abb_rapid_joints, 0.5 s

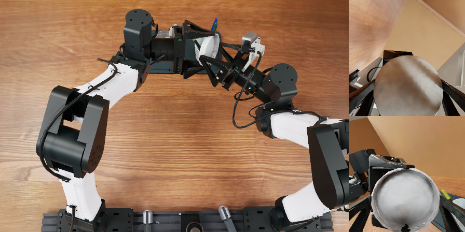R joints 10 97 35 67 -41 30, 396 -63 231, 63 78 4, 70 -53 -48, 84. L joints -18 114 71 31 70 -110, 401 -53 232, 2 -100 -7, 53 -5 85, 85. Camera 8 36 881, 32 0 -95, -1 -100 0
T_ROB_R: MoveAbsJ [10.4,97.1,34.6,66.5,-40.7,30.4], vmax, fine, tool0;
T_ROB_R: g_MoveTo 84.3;
T_ROB_L: MoveAbsJ [-18.4,114.5,70.5,31.0,69.9,-109.8], vmax, fine, tool0;
T_ROB_L: g_MoveTo 84.5;

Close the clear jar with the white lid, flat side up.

T_ROB_R: MoveAbsJ [10.4,97.1,34.7,66.6,-40.7,30.7], vmax, fine, tool0;
T_ROB_R: g_MoveTo 93.4;
T_ROB_L: MoveAbsJ [-18.4,114.5,70.5,31.3,69.9,-110.4], vmax, fine, tool0;
T_ROB_L: g_MoveTo 43.4;
